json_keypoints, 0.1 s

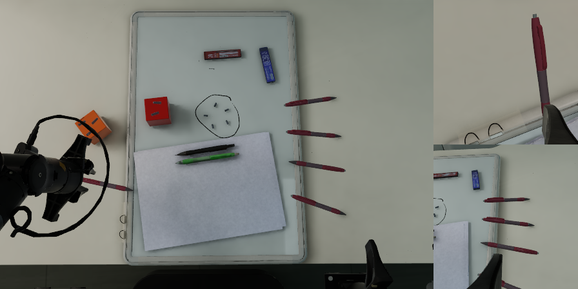R 109 -306 272, 85 0 -52, -3 -100 -5, 100. L 255 230 108, 5 -12 -99, 91 -41 10, 29. Camera 164 -17 865, 19 -2 -98, -4 -100 1
{"right": {"points": [7.1, -306.2, 334.5, 111.5, -246.6, 275.1, 107.4, -366.2, 268.7]}, "left": {"points": [248.8, 244.4, 226.8, 277.7, 220.4, 110.2, 232.9, 240.4, 105.4]}}

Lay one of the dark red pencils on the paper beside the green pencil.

{"left": {"points": [255.4, 239.1, 207.1, 279.2, 216.4, 89.1, 233.6, 232.4, 86.8]}}
